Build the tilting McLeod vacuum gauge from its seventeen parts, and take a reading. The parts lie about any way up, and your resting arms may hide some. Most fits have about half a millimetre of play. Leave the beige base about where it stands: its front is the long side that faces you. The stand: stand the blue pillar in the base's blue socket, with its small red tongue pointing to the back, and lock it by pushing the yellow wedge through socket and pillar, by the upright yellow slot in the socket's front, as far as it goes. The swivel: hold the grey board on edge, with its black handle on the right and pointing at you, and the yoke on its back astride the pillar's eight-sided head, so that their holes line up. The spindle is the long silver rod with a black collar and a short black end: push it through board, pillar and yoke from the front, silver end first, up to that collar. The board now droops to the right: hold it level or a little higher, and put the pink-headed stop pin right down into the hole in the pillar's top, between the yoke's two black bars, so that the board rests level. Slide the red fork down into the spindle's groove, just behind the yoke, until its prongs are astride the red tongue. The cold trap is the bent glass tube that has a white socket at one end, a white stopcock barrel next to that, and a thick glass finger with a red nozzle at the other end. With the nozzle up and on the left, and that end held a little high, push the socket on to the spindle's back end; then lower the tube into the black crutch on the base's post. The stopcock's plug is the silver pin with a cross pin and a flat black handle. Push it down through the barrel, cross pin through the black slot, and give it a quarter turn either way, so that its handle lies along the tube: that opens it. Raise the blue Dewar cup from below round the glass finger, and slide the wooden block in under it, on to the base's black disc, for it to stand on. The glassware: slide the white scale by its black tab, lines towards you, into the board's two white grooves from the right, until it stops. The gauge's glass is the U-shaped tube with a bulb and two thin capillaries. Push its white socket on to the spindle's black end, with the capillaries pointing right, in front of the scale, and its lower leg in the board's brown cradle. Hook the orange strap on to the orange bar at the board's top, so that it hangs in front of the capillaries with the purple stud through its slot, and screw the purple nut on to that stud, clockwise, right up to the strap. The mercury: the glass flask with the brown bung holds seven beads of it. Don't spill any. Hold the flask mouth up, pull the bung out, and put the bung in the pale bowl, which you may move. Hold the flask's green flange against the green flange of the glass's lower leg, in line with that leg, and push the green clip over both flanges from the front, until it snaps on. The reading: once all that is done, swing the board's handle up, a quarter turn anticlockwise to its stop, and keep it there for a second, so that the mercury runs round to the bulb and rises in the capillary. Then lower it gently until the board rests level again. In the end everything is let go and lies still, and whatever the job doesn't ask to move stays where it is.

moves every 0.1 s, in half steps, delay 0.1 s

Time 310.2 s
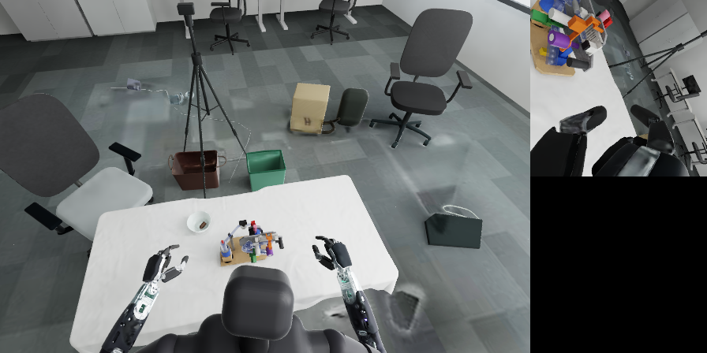C551 R552738360437530572525421555028e591758264 L423737349555538574442453567040e387730249

hold
hold
hold
hold
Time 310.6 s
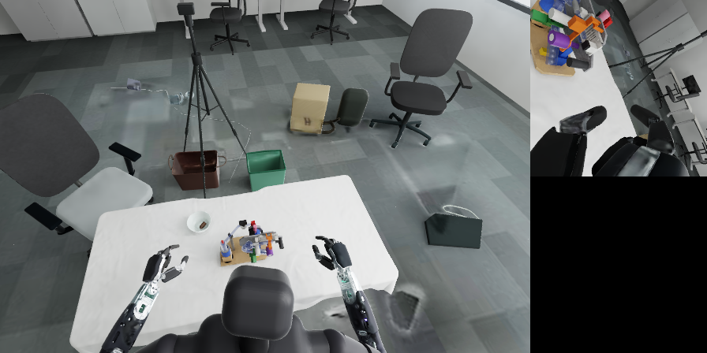C551 R552738360437530572525421555028e591758264 L423737349555538574442453567040e387730249

done
